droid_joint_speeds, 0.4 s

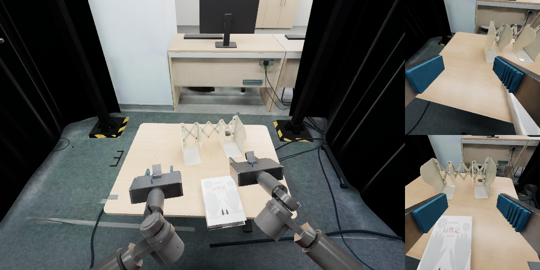R joints 122 -97 44 77 -20 -58 -135, 543 -148 212, 85 16 -50, 18 -98 -1, 74. L joints -94 -106 150 -91 60 82 -65, 489 154 210, 85 15 -50, 18 -98 0, 74. Torso joints 55. Base. Head 0 41. Camera 56 1 768, 75 0 -66, 0 -100 0

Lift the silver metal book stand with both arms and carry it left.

[0.00, 0.00, 0.00, 0.00, 0.00, 0.00, 0.00, 0.00, 0.00, 0.00, 0.00, 0.00, 0.00, 0.00, 0.00, 0.00, 0.000, 0.043, -0.022, 0.008, 0.00, 0.00]
